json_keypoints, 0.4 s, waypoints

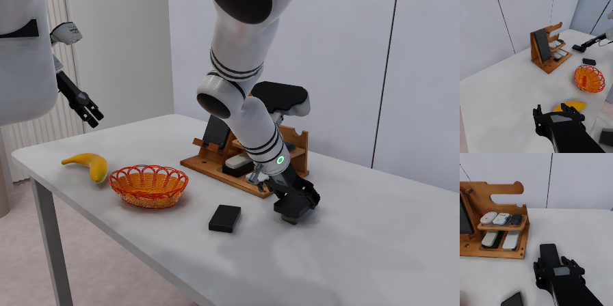R 401 -277 39, 64 5 -77, 9 -100 1, 61. L 293 252 119, 44 -37 -82, -65 -76 0, 61. Camera -152 -612 371, 69 63 -35, 67 -74 0
{"right": {"points": [323.8, -282.7, 131.2, 397.1, -236.1, 39.0, 404.1, -317.1, 39.5]}, "left": {"points": [240.2, 296.9, 217.0, 266.2, 221.6, 118.5, 318.8, 282.9, 118.8]}}

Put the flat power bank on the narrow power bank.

{"right": {"points": [324.4, -281.4, 128.1, 398.1, -244.6, 36.1, 403.6, -302.9, 35.8]}, "left": {"points": [240.0, 296.7, 216.9, 265.5, 221.1, 118.4, 319.0, 283.2, 118.7]}}
